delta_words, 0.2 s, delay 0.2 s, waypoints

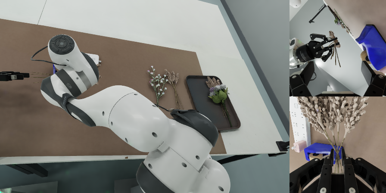R -160 726 501, -7 94 33, 19 34 -92, 20. L -337 730 472, 98 1 20, -14 75 65, 88. Camera 851, 23 82 52, 96 -27 0

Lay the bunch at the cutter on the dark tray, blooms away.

R left 1 up 5 near 2 tipnear 12 cw 1 tipright 3 close 20 L left 2 up 4 near 6 tipaway 33 cw 1 tipleft 6
